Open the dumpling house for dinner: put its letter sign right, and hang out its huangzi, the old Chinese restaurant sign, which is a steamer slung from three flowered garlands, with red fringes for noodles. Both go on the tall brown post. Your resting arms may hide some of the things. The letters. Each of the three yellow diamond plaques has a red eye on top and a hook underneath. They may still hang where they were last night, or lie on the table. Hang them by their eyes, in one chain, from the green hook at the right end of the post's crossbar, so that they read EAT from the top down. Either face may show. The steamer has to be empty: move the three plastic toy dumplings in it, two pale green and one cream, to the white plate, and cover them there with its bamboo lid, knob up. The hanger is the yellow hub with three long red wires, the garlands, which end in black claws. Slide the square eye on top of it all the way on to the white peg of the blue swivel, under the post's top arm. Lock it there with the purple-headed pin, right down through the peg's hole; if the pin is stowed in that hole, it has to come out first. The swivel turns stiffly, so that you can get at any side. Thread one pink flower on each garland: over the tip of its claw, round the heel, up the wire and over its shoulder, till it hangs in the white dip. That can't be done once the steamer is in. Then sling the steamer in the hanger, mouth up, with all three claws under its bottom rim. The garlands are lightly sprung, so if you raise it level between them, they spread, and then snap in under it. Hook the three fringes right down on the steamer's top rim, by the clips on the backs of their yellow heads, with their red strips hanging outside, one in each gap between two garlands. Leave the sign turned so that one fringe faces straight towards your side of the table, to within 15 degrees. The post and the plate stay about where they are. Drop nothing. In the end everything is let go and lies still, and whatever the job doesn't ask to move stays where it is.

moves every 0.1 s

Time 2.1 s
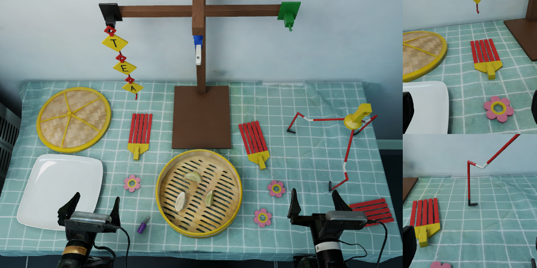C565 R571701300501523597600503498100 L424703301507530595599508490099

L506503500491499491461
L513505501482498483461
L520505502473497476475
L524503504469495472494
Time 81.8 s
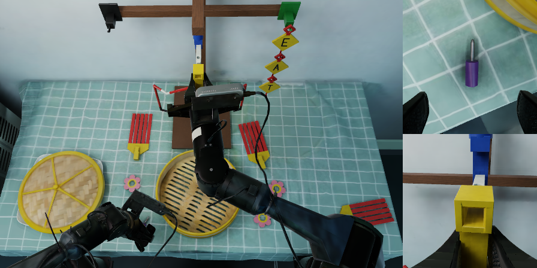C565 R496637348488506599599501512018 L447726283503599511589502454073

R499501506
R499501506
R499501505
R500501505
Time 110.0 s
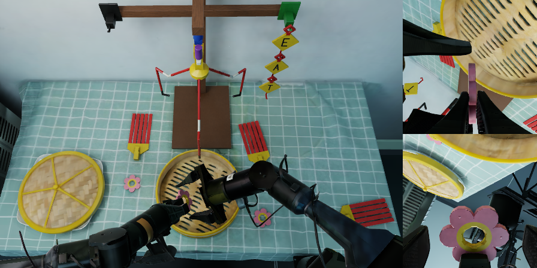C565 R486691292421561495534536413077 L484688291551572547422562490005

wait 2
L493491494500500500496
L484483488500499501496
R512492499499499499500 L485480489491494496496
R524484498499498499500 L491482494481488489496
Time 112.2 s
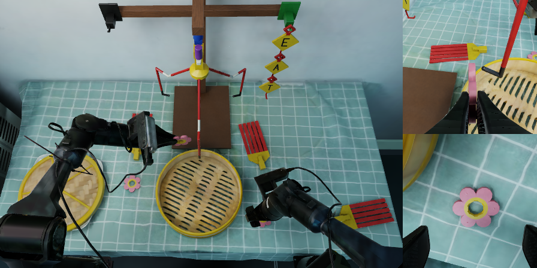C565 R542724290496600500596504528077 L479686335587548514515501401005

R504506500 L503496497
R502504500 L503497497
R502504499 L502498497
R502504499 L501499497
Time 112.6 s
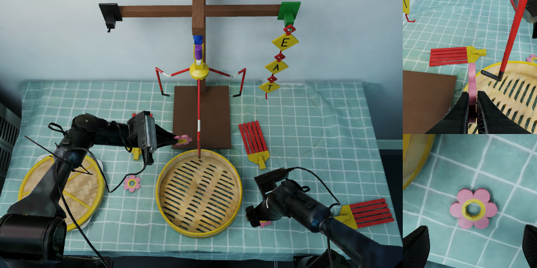C565 R542724290497600501596503528077 L480686334588546514515501401005

R502503499 L501500498
R501502499
hold
hold
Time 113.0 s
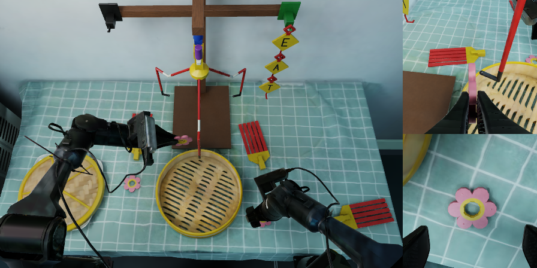C565 R543725290498600500596502529077 L480686334588546513515500401005

hold
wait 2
L510504501504499503496
L518509503507498506496
L517508504507498506496
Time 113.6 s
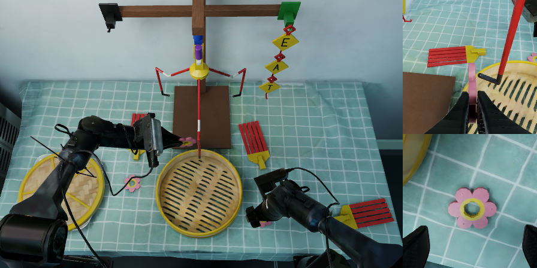C565 R543725290498600500596502529077 L483688334586548514514504401005

L515508505505498504496
L513507504503498502496
L513507504502499502496
L509506504
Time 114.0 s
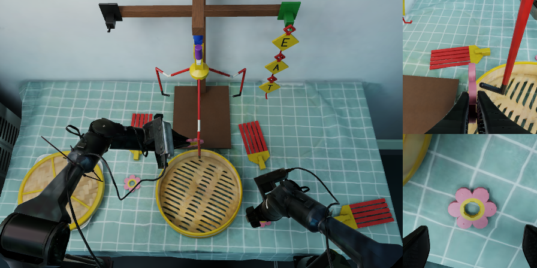C565 R543725290498600500596502529077 L488689334585550517515508401005

L507507504
L507507505
L508507505
L508507505
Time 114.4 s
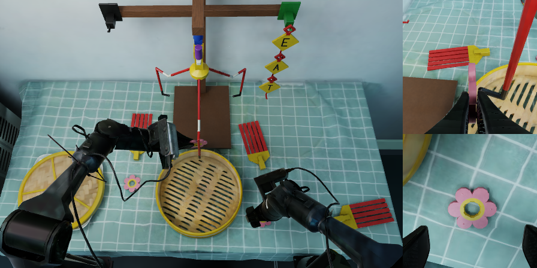C565 R543725290498600500596502529077 L490691334585550517515508401005

L508507505
L507506505
L504505504
L502503504
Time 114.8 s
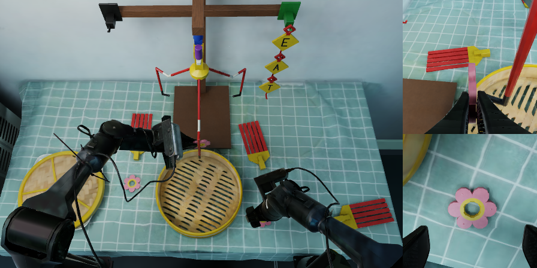C565 R543725290498600500596502529077 L492692334585550517515508401005

L501503504
L501503504
L501503504
L500502503
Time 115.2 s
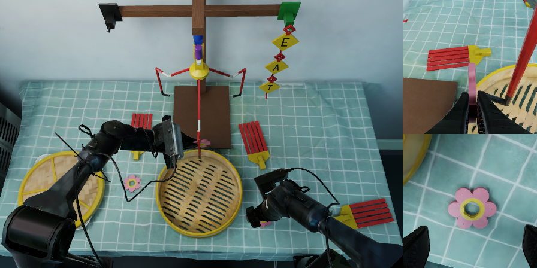C565 R543725290498600500596502529077 L492693335585551517515508401005

L500500503
hold
hold
hold
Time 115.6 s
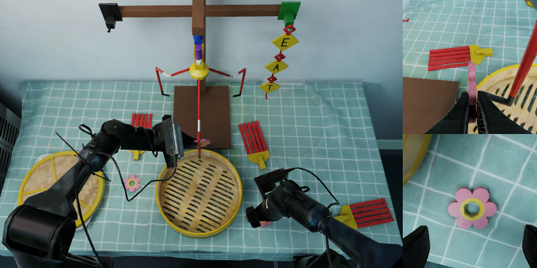C565 R543725290498600500596502529077 L492693335584551518516508402005

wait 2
L500501498501500501496
L500502496503499503496
L500503493502498503496
L499503490500498502496
L498502488
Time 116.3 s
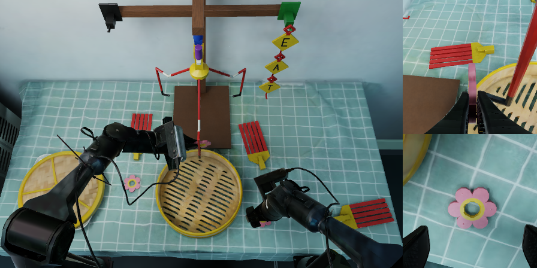C565 R543725290498600500596502529077 L493694334583552520517510402005

L498501488498499500496
L499501488497499499496
L499501488496499498496
L500502489495498497496
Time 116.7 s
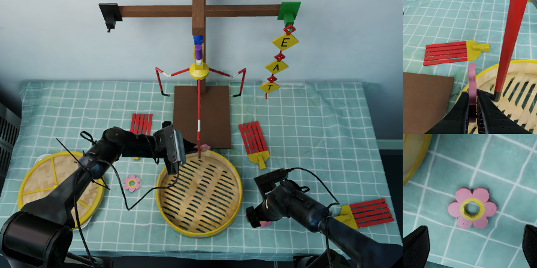C565 R543725290498600500596502529077 L492695331583552519518508402005

L500503489494498496496
L500503489494498496496
L499503489494499496496
L500502489492499495496
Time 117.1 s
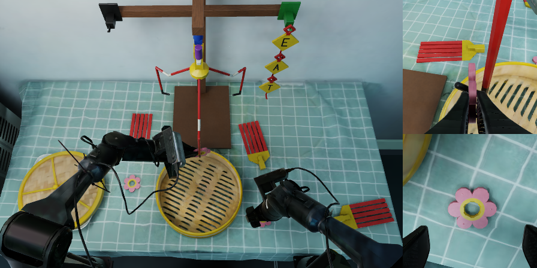C565 R543725290498600500596502529077 L492697329584551518521501402005

L500501488490499494496
L500500488485497492496
L498500489480495490496
L498500490476493490496
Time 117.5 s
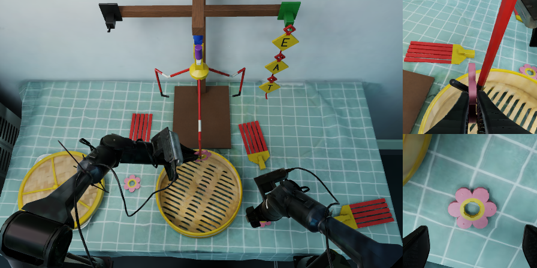C565 R543725290498600500596502529077 L492696327587546515524486404005

L498500491475492490496
L499499491475492490496
L499499491475492491496
L499498491475492491496
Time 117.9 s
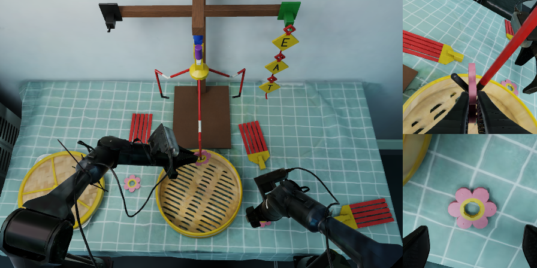C565 R543725290498600500596502529077 L492696325590542513530461413005

L499498491475492491496
L499498491475491492496
L499498492475491492496
L499498493475491492496
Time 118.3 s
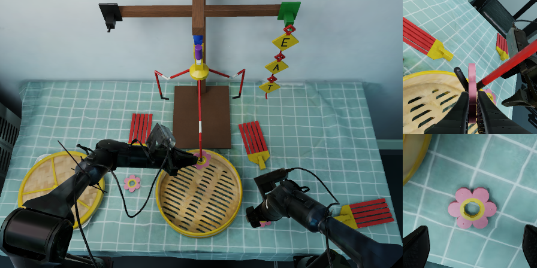C565 R543725290498600500596502529077 L492696324592538512535438430005

L499496494476491491496
L499496496476491492496
L498496497476491492496
L498496499475490493496
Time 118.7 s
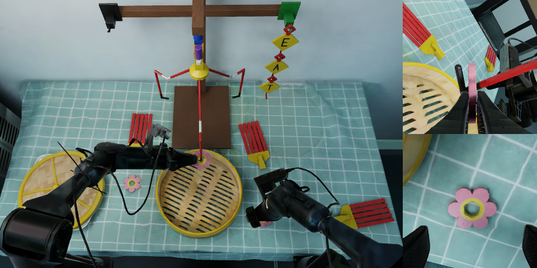C565 R543725290498600500596502529077 L492695324593535514537421451005

L498496499475490494496
L498495500475490495496
L498495500475491495496
L498490501475490495496
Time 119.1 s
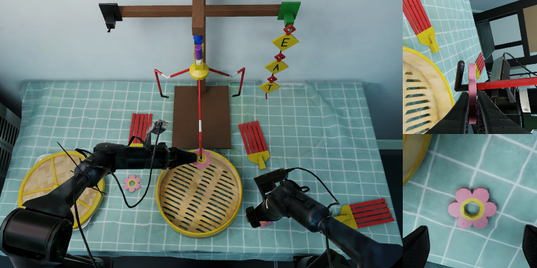C565 R543725290498600500596502529077 L491695324593535514537410479005

L498485501476490495496
L498473502480489494496
L498464503484489494496
L498458503487488494496
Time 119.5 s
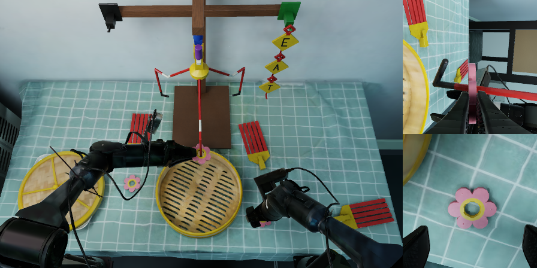C565 R543725290498600500596502529077 L491688325592534518533406505005

L497456502487486495496
L497460499486485495496
L498464497484484494496
L499471495483486494496
